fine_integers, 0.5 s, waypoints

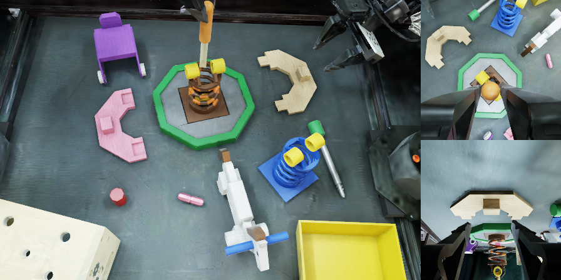R 257 -290 72, -15 62 -77, -97 -25 -1, 54. L 164 -21 288, -22 -43 -87, -89 46 0, 19. Camera -261 -11 699, 44 -4 -90, 1 -100 5
25728,-29038,7183,-20723,16031,7336,5415,16365,-2105,28828,13988,-22912,3594,1902

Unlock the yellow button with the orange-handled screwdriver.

25730,-29015,7159,-20691,16079,7437,5366,16383,-1904,27172,13958,-22887,3479,0
